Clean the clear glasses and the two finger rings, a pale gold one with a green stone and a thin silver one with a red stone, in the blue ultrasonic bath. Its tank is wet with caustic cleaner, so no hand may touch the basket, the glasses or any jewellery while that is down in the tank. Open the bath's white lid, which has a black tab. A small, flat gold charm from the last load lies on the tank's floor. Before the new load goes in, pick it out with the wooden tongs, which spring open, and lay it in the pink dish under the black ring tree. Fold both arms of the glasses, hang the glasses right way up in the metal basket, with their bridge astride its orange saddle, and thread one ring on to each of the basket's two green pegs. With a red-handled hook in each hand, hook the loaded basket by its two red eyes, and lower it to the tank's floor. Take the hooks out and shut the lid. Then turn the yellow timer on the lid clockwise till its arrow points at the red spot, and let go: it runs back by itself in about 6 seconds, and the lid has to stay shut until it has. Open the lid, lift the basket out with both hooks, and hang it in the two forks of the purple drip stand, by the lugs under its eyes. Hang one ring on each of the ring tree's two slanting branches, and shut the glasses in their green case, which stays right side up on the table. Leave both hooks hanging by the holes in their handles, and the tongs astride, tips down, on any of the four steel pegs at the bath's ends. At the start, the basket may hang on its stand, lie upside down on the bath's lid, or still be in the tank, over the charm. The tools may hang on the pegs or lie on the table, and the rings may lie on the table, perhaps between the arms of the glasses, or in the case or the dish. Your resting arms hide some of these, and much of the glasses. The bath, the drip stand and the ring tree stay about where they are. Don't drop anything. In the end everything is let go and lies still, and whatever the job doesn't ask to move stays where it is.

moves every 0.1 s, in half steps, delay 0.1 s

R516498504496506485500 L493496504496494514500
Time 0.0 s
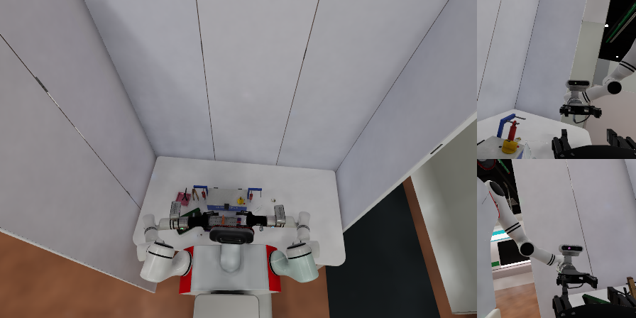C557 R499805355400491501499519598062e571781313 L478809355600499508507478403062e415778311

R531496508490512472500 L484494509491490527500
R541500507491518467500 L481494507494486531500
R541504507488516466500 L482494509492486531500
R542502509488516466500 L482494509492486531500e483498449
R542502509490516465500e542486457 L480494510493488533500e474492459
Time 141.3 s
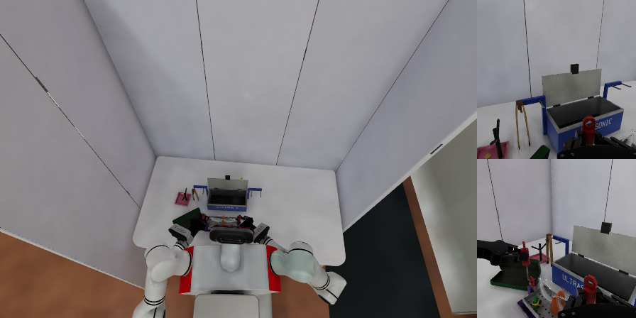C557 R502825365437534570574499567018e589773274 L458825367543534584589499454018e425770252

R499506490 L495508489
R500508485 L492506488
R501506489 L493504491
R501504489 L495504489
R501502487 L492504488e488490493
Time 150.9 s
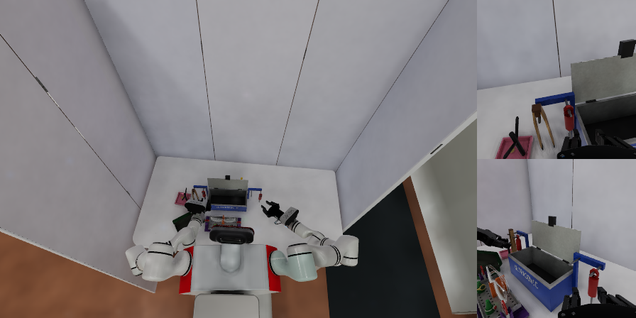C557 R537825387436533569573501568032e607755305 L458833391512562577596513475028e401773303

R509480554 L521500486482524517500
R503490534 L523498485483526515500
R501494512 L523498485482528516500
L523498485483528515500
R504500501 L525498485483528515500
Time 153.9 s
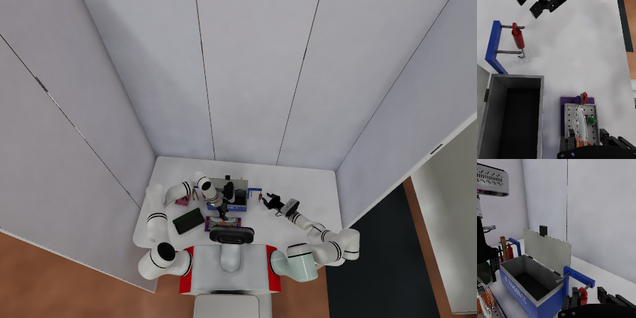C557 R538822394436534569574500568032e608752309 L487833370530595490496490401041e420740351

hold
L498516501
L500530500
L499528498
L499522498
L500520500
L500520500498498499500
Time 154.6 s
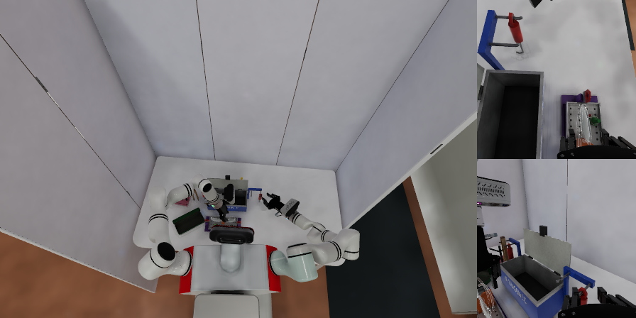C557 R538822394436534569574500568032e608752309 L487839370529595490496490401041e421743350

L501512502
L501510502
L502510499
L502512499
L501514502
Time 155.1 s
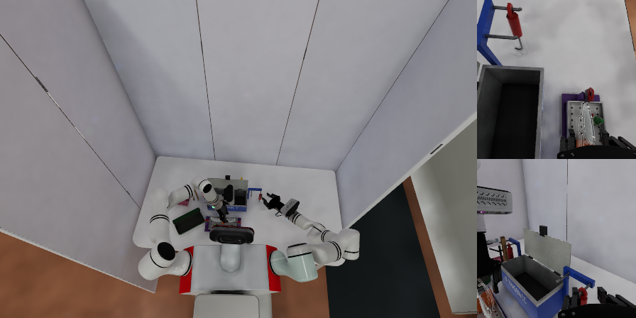C557 R538822394436534569574500568032e608752309 L487842370530595489497489401041e422745350

L500510500
L500504500501500502479
L500502500500500500479
L502500499500502500487
hold
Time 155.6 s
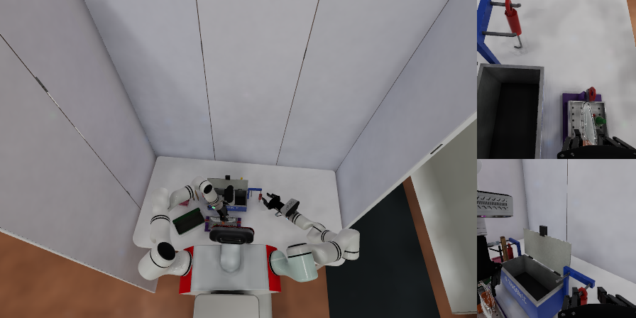C557 R538822394436534569574500568032e608752309 L487844370530595489497489401025e423746350

hold
hold
L500500500502500499506
hold
hold
hold
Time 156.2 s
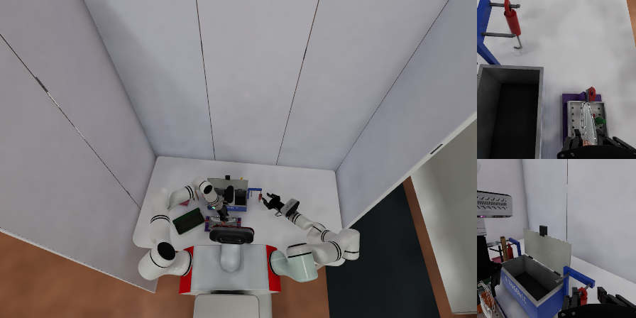C557 R538822394436534569574500568032e608752309 L487844370530595489496490401025e422746350

hold
L498482501
L498464501
L499442502
L501430504
L474448491507496502500
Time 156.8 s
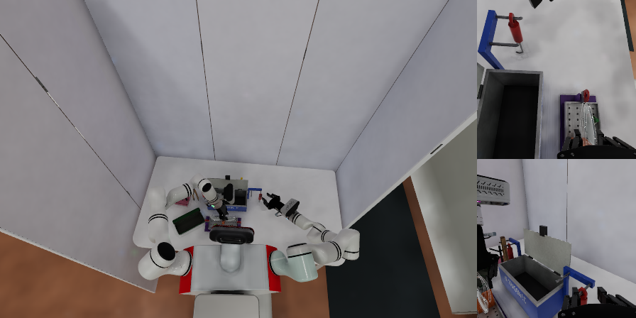C557 R538822394436534569574500568032e608752309 L487834370530595489497490401025e418742350

L448472477514492504500
L444492478514496506500
L445496482516494506500
L441498475518492503500
L429500470518494505500
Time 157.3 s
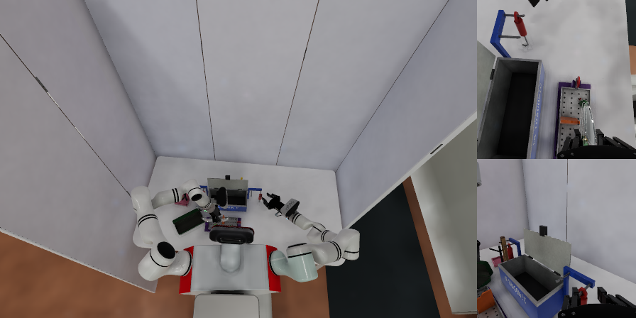C557 R538822394436534569574500568032e608752309 L476830365527596502504501400025e406736346

L456500483512496505500
L456500483514494504500
L444498478520490505500
L436500472521492507500
L438498478521494500500
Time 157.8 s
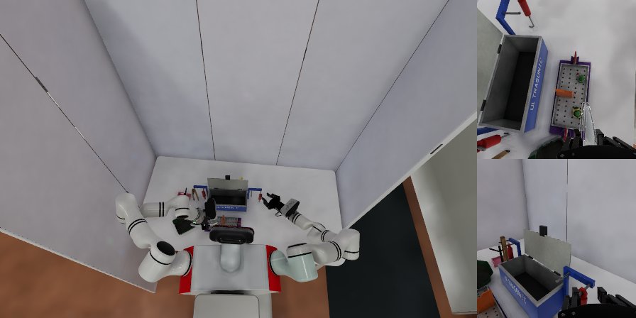C557 R538822394436534569574500568032e608752309 L462830358522596517511515402025e393735336

L433498477519496495500
L440500479513494494500
L461500486518498489500
L473498493526500482500
L474500489529498484500
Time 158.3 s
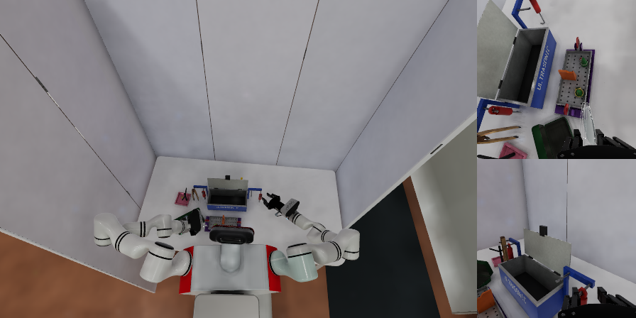C557 R538822394436534569574500568032e608752309 L449830355528590535515532406025e380736314

L477500492532496489500
L482498497535490499500
L482500495533484507500
L481498497527478513500
L474500497521476517500
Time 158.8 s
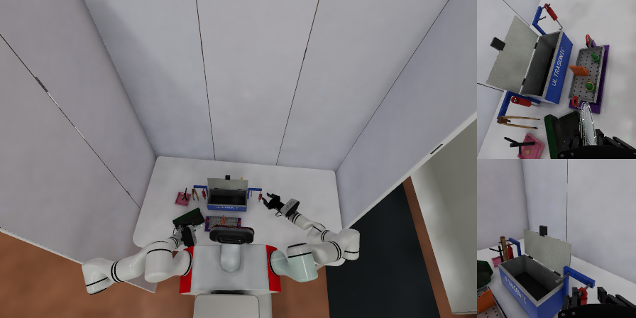C557 R538822394436534569574500568032e608752309 L444830353525576560521556420025e381747278

L475508501519474515500
L474520505515474517500
L497534519518474514500
L521544531522476511500
L525532524516484506500
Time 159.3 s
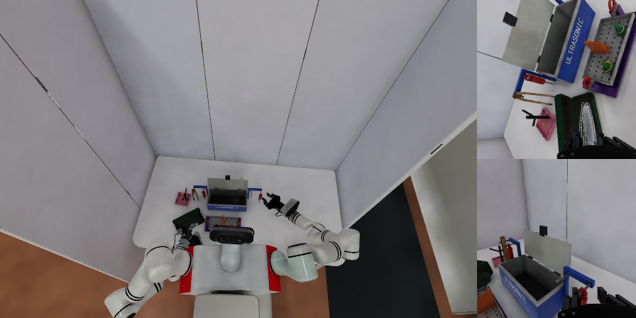C557 R538822394436534569574500568032e608752309 L440837356498564576529574439025e404763258

L518524526509490504500
L510526528507492504500
L510524528507492504500
L508516521505494503500
L499510519
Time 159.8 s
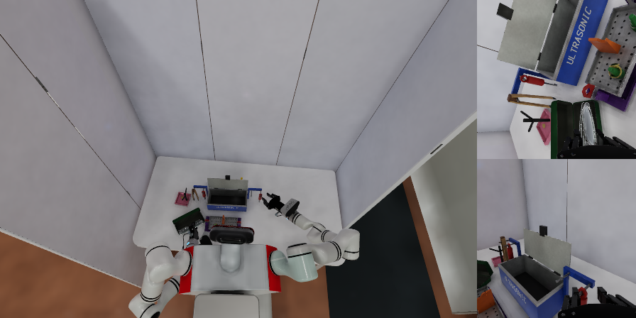C557 R538822394436534569574500568032e608752309 L444843361491560580530578445025e419772258

L490508517
L490508515
L493508512
L493506512e484508523
L495506512e482508524
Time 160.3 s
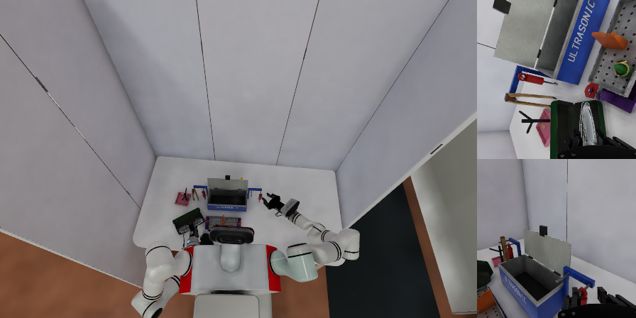C557 R538822394436534569574500568032e608752309 L442846364490559580531578446025e420774260

L495506512
L494504508
L493500506
L497500503
hold
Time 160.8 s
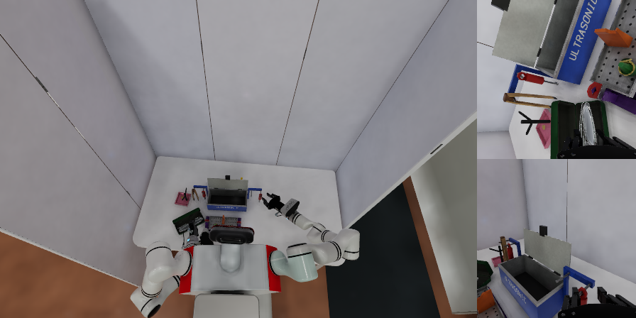C557 R538822394436534569574500568032e608752309 L442847366490559580531578446025e417775264

hold
L497498503
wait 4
L496506507
L491512513
L493510512
L499508511502502499500
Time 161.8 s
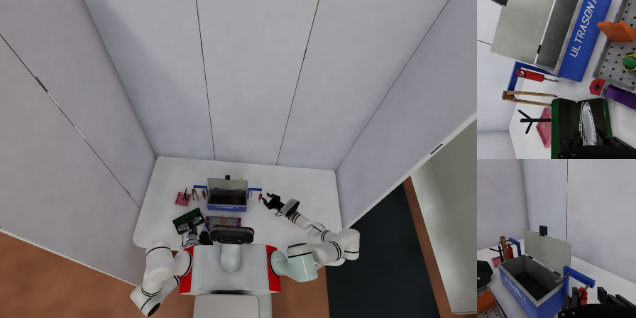C557 R538822394436534569574500568032e608752309 L440849368490559580531578446025e417776265

L499508511
L496508509e485504521
L498504507e483504521
L497506505
L495508505
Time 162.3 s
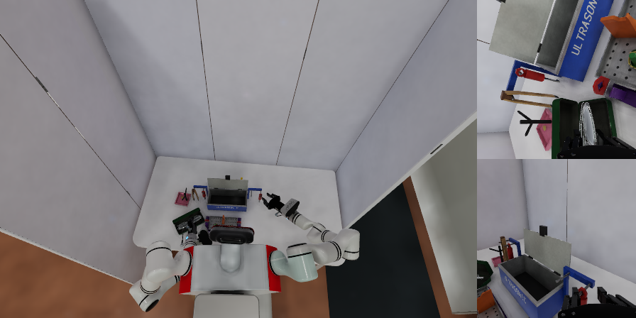C557 R538822394436534569574500568032e608752309 L439850370491558581530579447025e415776269

L495508505
L497504505500500500514
L501502502500500500508
hold
hold
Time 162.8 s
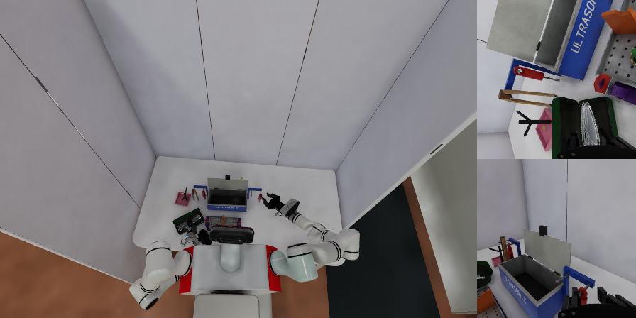C557 R538822394436534569574500568032e608752309 L439851371491558581530579446034e414777270

hold
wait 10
L504494491
L508486483
L515476473
L516470467
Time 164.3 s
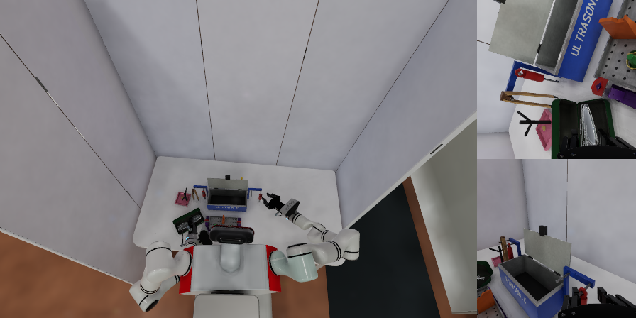C557 R538822394436534569574500568032e608752309 L440849369491558581530579447033e414776268

L525466456496502499500
L530464450494506500500e486478473
L535480455488516493500e458476491
L533496464481526491500
L536500471478528489500
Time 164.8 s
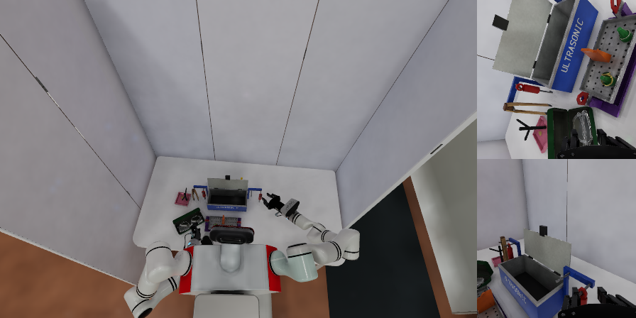C557 R538822394436534569574500568032e608752309 L448843358501565576526573437033e409771265

L542500472476528490500
L551500475474524489500
L559502479470520488500
L570500489468512490500
L572498497469506492500
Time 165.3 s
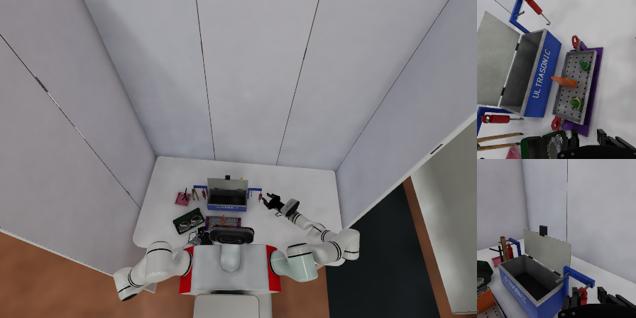C557 R538822394436534569574500568032e608752309 L461844352520581555519552417033e399771281

L558496500479502493500
L555496505479496493489
L564500507471490494489
L554496508480494495493
L548498509482488495504
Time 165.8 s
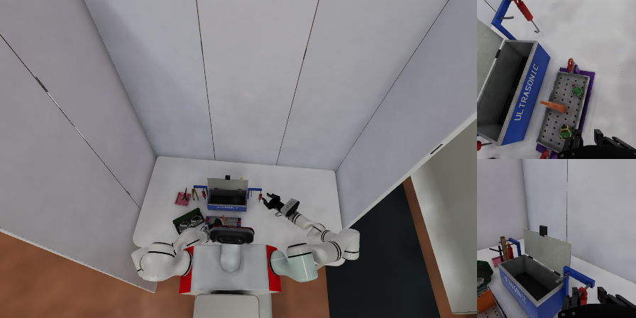C557 R538822394436534569574500568032e608752309 L475844352523589539524533409023e409778299

L548502516476478494505
L556496524475474492500e569506574
L548498522478474494500e553494572
L527498515489486497500
L522498512491486498500
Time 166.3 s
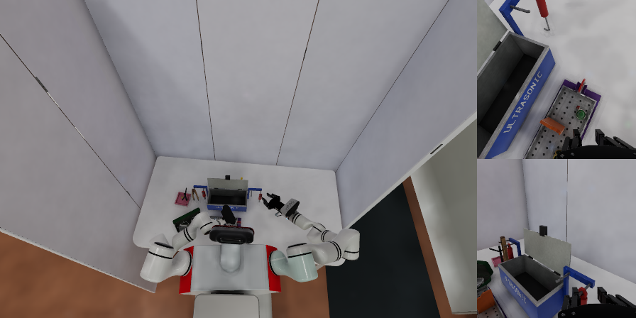C557 R538822394436534569574500568032e608752309 L486844357521595525543514411027e423780313

L519500515487480497500e523486544
L524496518489482497500e515480552
L510496514496492499500
L509498510496492499500
L509500510493490498500e500482531
